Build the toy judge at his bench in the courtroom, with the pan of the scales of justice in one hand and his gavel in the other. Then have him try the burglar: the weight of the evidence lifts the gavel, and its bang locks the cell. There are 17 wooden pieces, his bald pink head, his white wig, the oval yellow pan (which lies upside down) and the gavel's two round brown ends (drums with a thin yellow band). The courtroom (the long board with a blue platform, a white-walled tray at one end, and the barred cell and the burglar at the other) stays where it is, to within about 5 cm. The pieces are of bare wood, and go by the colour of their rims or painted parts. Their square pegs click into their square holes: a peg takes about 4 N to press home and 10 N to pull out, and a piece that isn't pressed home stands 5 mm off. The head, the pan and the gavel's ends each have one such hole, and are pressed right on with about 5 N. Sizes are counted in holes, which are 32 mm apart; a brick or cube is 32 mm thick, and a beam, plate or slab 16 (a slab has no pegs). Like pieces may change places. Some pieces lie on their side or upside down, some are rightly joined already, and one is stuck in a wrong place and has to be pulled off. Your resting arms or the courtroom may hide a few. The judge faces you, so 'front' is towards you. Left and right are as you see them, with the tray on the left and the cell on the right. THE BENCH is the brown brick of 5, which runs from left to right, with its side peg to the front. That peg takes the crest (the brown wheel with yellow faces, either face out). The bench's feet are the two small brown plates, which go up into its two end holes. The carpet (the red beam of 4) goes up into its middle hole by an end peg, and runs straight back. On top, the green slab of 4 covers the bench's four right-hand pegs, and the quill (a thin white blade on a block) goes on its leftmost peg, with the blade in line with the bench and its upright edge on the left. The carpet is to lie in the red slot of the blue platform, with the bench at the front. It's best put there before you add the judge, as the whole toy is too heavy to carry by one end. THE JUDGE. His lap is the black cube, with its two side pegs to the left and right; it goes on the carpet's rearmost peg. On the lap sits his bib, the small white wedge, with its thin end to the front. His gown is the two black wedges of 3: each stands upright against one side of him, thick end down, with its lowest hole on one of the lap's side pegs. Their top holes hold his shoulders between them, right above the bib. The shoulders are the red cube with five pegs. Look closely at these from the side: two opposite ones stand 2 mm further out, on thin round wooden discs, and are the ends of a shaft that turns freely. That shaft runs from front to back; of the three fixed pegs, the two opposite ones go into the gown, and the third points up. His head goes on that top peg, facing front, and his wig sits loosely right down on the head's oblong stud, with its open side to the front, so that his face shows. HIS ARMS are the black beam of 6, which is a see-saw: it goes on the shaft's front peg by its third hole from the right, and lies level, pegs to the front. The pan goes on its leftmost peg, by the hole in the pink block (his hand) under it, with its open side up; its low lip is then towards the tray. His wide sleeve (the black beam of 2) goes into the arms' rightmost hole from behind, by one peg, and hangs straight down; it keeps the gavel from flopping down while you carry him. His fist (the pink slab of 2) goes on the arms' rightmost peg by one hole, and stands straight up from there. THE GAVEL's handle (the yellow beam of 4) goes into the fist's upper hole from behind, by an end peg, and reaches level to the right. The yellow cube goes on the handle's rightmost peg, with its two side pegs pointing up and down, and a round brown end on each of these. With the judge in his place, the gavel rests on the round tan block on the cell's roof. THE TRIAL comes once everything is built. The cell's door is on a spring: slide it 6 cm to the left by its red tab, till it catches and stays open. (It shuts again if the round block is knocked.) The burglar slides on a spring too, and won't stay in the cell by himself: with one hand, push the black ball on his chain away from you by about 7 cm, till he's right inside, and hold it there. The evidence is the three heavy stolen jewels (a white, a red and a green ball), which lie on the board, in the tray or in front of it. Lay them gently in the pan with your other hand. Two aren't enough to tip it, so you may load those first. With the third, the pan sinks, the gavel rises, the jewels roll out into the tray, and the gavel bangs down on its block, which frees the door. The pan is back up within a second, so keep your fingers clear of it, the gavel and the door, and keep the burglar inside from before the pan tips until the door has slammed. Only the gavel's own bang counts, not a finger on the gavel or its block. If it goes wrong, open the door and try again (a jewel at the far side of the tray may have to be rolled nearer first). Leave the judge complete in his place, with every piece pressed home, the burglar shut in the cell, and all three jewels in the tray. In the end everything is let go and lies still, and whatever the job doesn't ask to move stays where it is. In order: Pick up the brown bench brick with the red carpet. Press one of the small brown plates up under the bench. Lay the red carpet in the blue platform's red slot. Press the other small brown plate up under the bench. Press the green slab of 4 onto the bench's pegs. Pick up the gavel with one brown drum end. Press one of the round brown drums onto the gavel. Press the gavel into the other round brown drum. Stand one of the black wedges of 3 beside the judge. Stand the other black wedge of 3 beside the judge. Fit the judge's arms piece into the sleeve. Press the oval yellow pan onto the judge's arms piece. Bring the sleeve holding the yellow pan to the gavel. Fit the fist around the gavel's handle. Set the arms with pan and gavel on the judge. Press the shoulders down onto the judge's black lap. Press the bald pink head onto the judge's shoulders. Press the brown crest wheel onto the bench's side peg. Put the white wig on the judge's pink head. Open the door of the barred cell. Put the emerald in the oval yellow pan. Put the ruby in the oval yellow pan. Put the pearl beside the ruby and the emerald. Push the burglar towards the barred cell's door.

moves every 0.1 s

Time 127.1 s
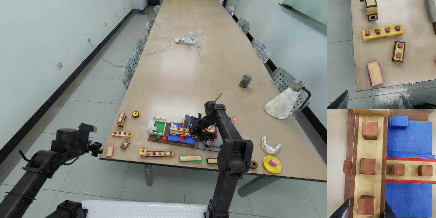C547 R545680371454588512518496598031 L424655340519572567596500472050

R496512492496498504490
R496511492496499504490
R495509492496500505490
R495509493496500505490
R494509493496500504490
